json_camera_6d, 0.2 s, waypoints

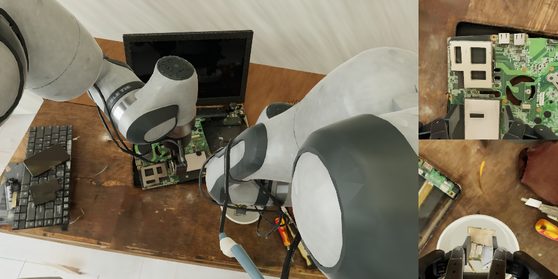R 103 149 884, -8 55 83, 68 64 -36, 33. L -90 57 920, -9 54 84, -26 -82 50, 63. Camera 845, 8 -55 -83
{"right": {"position": [0.103, 0.149, 0.884], "rotation": [0.733, -0.532, 0.424, 0.675, 0.643, -0.362], "gripper": 0.033}, "left": {"position": [-0.090, 0.057, 0.920], "rotation": [-0.963, 0.169, -0.210, -0.255, -0.825, 0.504], "gripper": 0.063}}

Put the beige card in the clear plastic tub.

{"right": {"position": [0.103, 0.149, 0.884], "rotation": [0.733, -0.532, 0.424, 0.675, 0.643, -0.362], "gripper": 0.046}, "left": {"position": [-0.089, 0.060, 0.925], "rotation": [-0.963, 0.170, -0.208, -0.255, -0.825, 0.504], "gripper": 0.064}}
